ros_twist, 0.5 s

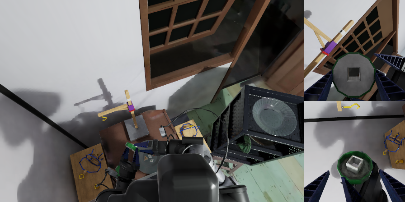R 258 131 424, 20 96 -20, -8 -19 -98, 99. L 261 165 418, 89 -19 41, -43 -61 66, 76. Camera 48 59 1342, 46 -1 -89, -4 -100 -1

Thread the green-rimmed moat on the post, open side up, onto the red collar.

right_twist: {linear: {x: 0.007, y: 0.033, z: -0.008}, angular: {x: -0.01, y: 0.00, z: 0.00}}
right_gripper: {position: 0.099}
left_twist: {linear: {x: 0.001, y: 0.000, z: 0.000}, angular: {x: 0.00, y: 0.00, z: 0.00}}
left_gripper: {position: 0.034}
